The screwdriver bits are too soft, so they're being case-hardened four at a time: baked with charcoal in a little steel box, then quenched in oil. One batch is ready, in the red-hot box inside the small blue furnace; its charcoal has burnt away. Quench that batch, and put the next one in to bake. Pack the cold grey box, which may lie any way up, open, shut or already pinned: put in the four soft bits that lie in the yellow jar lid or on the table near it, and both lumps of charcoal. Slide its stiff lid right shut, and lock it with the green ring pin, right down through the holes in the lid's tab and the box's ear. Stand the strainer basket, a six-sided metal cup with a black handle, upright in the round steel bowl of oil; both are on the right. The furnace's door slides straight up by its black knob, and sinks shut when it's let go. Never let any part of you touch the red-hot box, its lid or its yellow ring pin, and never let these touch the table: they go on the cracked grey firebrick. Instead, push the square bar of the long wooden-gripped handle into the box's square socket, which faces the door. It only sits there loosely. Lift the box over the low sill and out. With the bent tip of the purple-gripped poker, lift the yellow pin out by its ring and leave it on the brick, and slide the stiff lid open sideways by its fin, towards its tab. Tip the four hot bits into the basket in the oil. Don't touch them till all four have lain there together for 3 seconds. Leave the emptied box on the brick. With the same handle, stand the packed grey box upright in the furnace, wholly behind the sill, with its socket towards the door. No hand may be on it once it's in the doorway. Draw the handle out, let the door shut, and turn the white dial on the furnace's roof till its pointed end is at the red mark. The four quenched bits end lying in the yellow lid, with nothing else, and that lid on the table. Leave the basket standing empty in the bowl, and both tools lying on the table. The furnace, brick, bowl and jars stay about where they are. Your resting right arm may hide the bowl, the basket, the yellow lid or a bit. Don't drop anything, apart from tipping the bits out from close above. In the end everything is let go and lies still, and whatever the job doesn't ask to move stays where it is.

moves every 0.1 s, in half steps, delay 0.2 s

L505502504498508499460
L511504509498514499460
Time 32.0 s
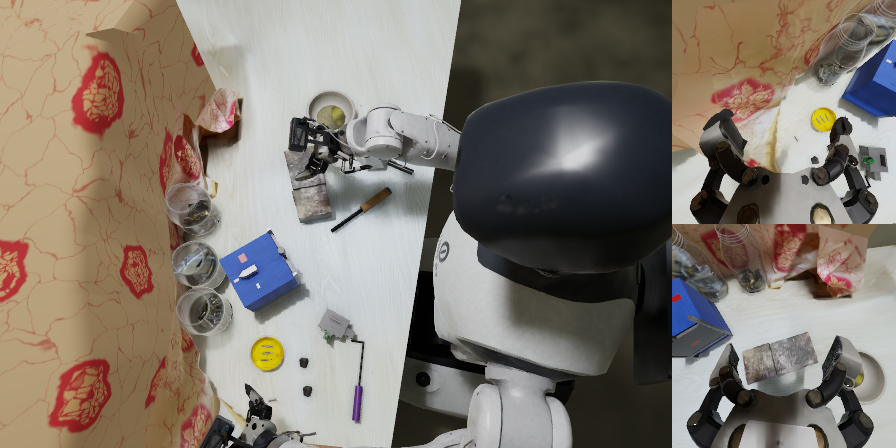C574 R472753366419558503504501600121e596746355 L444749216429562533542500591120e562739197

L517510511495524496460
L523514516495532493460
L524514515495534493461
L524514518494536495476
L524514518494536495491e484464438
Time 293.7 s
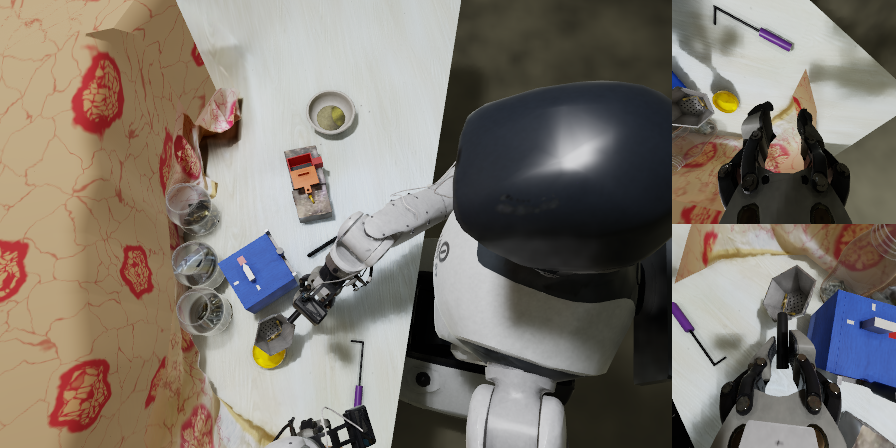C574 R475767273445563446425490566017e579748343 L490749209513599507532502405032e528632172

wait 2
R485504496505500509490
R474510491509500518490
R467524483512498523490
R459532481515498528490
R466536485520500529490
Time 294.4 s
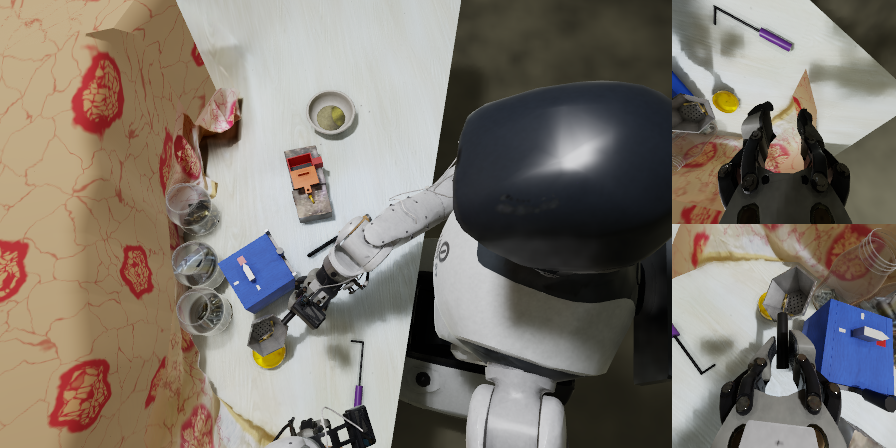C574 R470768272438560449427480565017e578748343 L490749209513599507532502405032e528632172

R477536486521500528490
R493536489520498522490
R501534496520498522490
R504532498520500522490
R507532495520500519490
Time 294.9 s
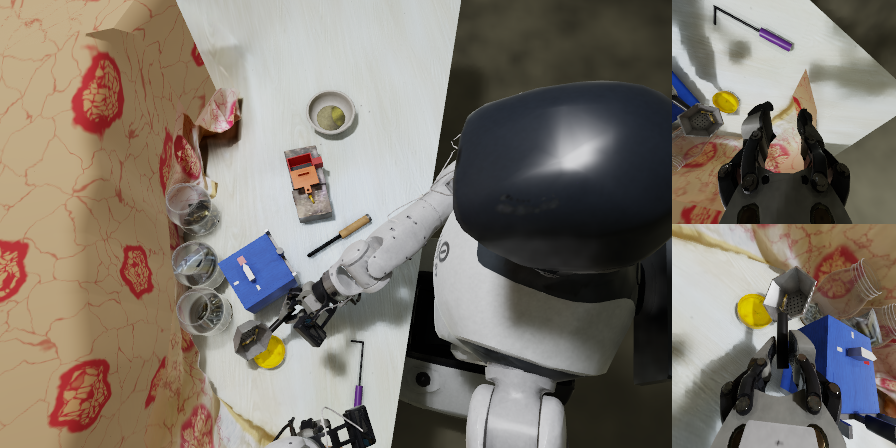C574 R463774269424549458436451559017e576747344 L490749209513599507532502405032e528632172

R507522495517498517490
R505512497516498516490
R504506498516500518490
R505504497516500518490
R507506498516500516490
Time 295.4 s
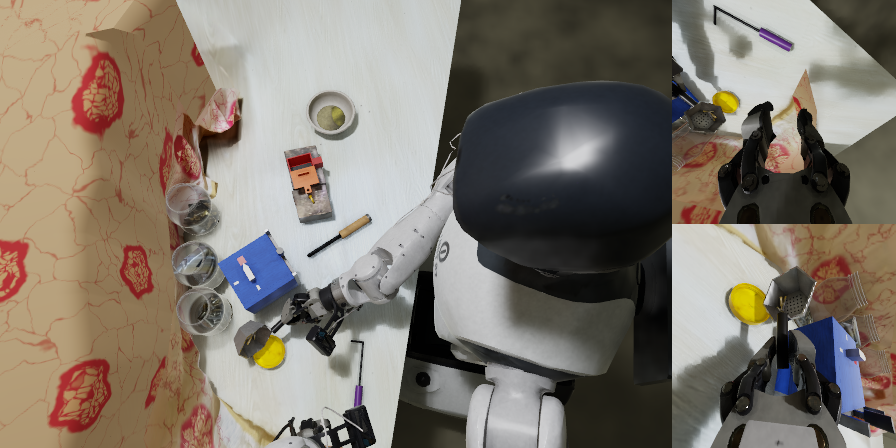C574 R464777268415539466448430549017e576747345 L490749209513599507532502405032e528632172

R506506499514500517490
R507506495514500517490
R509508492516498516490
R509506492516500516490
R509506495516500518490
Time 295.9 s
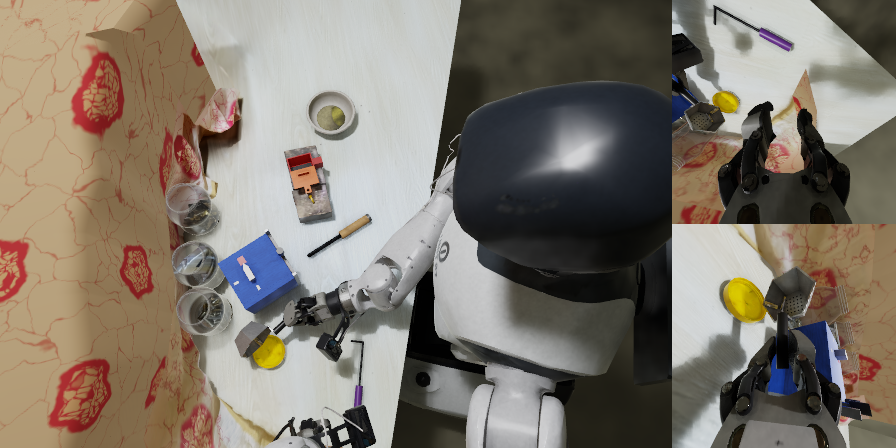C574 R465777267409529470460416538017e576747344 L490749209513599507532502405032e528632172

R510506491514500517490
R511510493516500516490
R509508492514500517490
R508508494514500517490
R508508494514500514490
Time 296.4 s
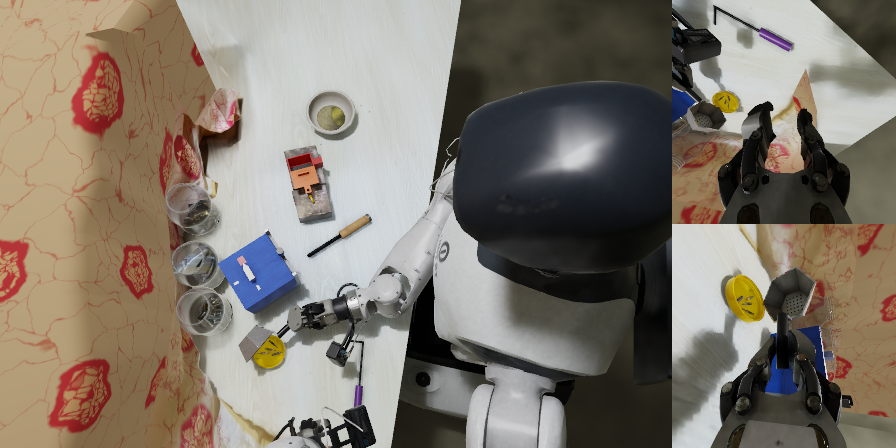C574 R467777265405519473474407527017e575747342 L490749209513599507532502405032e528632172

R507508495513500513490
R504506498508500506490
R503504500
hold
hold
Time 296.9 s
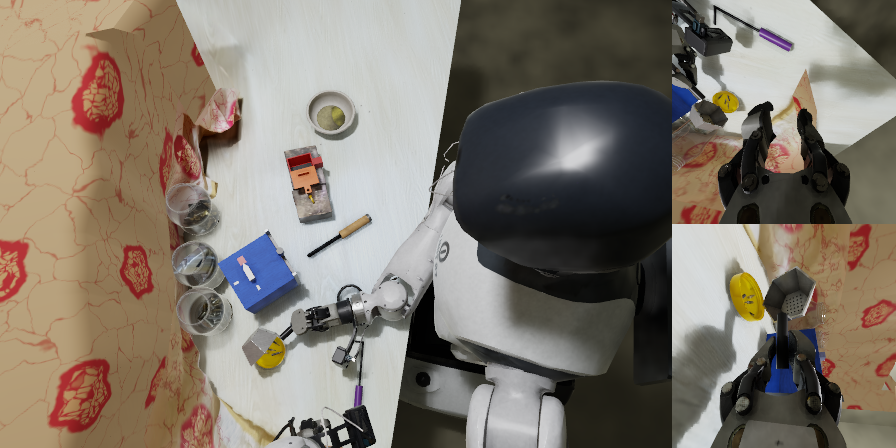C574 R469779264404512475483403518017e574747341 L490749209513599507532502405032e528632172

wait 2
R497498503494500495490
R496494505489500488490
R495490506483500480490
R495490506478500474490
R494486508475500471490
R494484508475500471490
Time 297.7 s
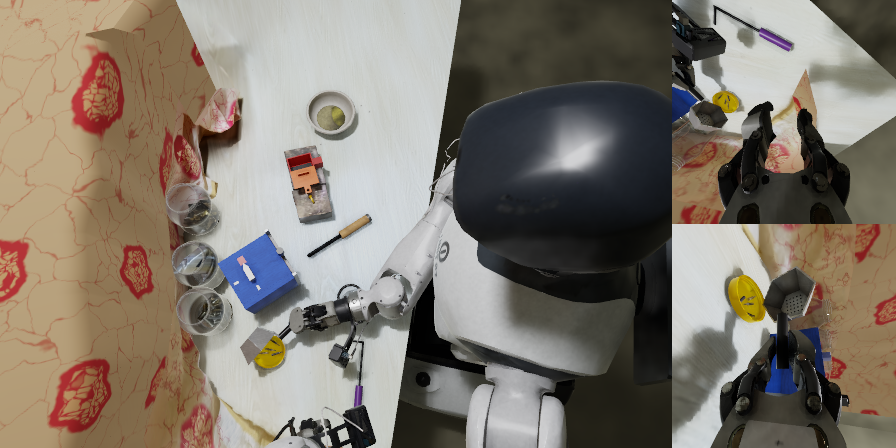C574 R467778265406522473470409529017e575747343 L490749209513599507532502405032e528632172

R492484509473500473490
R492484509473500473490
R494486511475502471490
R492484509475502471490
R494484508473500470490
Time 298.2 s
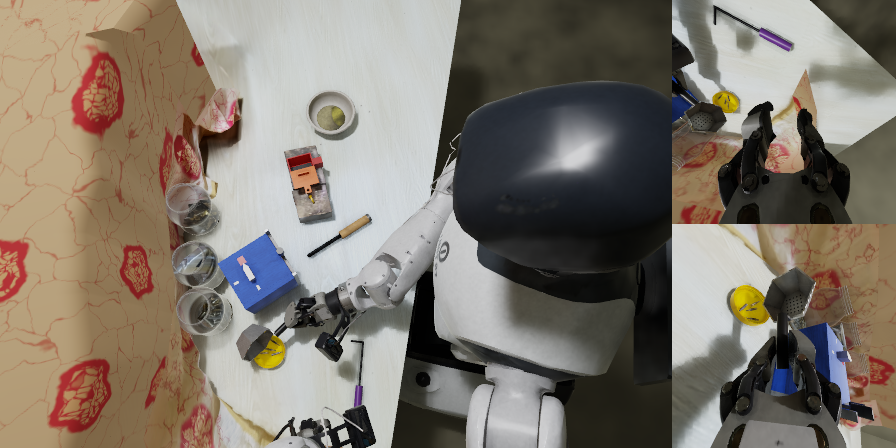C574 R466775266414538466450427546017e576747345 L490749209513599507532502405032e528632172

R494482508473500470490
R497482510475502471490
R502480510476502470490
R514480512479502469490
R521476515481502473490
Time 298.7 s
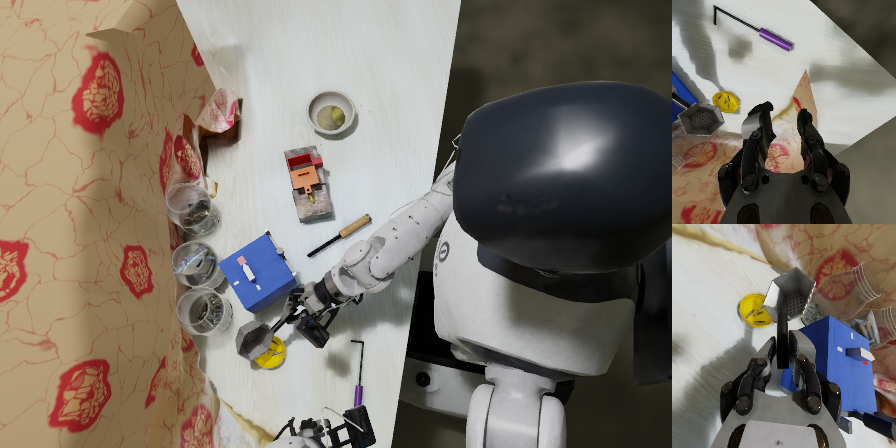C574 R465773268427552456433456559017e577747344 L490749209513599507532502405032e528632172

R528480513485500477490
R528482510488502480490
R545484514487502478490
R563482518485500477490
R553490518490500481490
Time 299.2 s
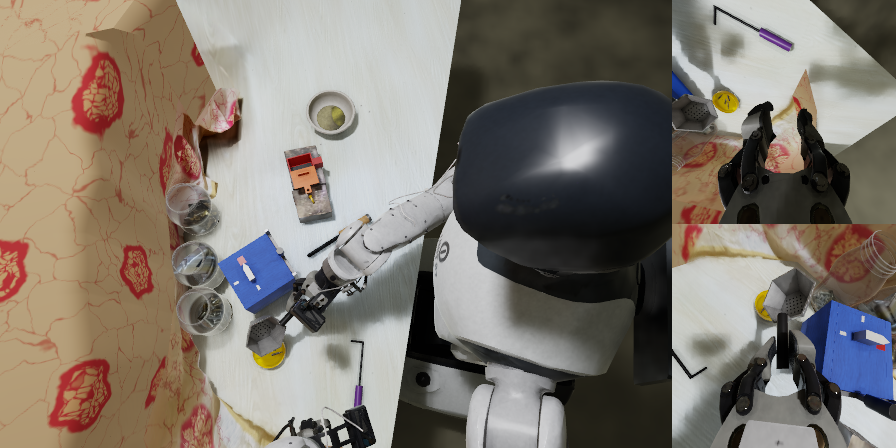C574 R473768272440561448426483565017e580748343 L490749209513599507532502405032e528632172

R553496518490500487490
R564500520491500490490
R574504520492500488490
R552502512494500492490
R550502518494500492490
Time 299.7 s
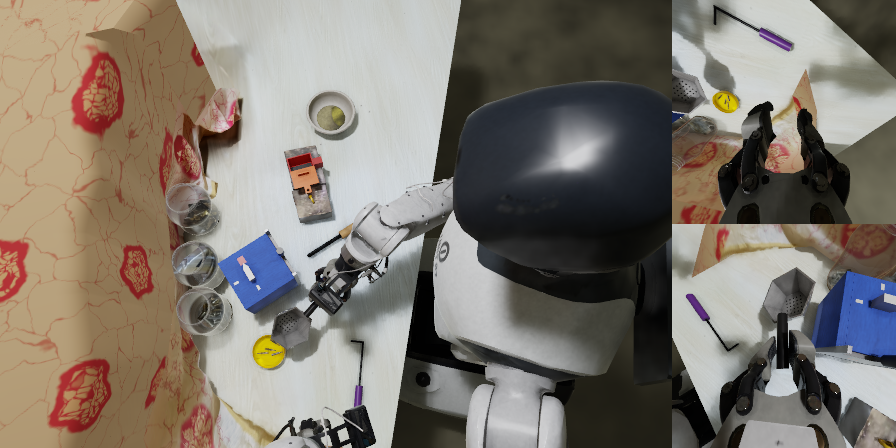C574 R488767277448564443425498566017e591748346 L490749209513599507532502405032e528632172

R561500527491500490490
R568502534490500487490
R546504523494500492490
R534502534494502492490
R536498551492504491490
